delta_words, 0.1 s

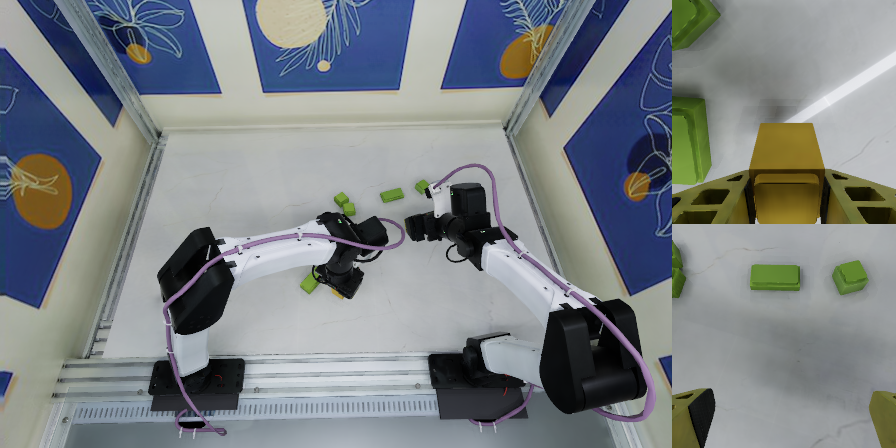R 217 740 456, -21 71 67, 95 0 30, 82. L 0 786 295, 1 100 0, 83 -1 -56, 30. Camera 851, -1 86 51, 100 1 0

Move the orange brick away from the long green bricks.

R right 0 tipaway 0 open 1 L right 21 down 6 near 4 cw 1 close 12
